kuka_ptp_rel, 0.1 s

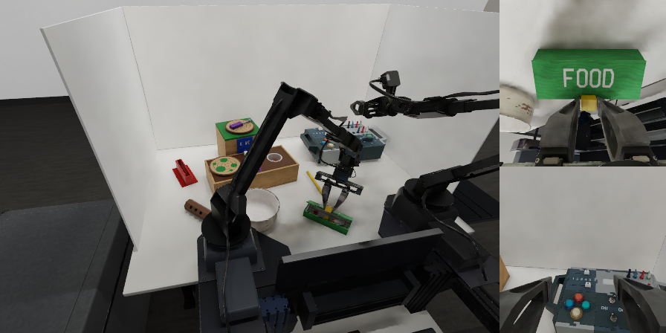R joints 7 -36 62 20 -10 -18, 350 -264 316, 95 7 -29, 7 -100 -1, 69. L joints -70 34 3 -9 77 -20, 101 -60 82, -29 32 -90, -72 -69 -1, 22. Camera -402 323 664, 79 -17 -59, -21 -98 0

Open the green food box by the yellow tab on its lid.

L: PTP_REL {A1 0.56, A2 2.33, A3 -3.40, A4 -0.66, A5 3.96, A6 0.28}
L: GRIP(15.0)
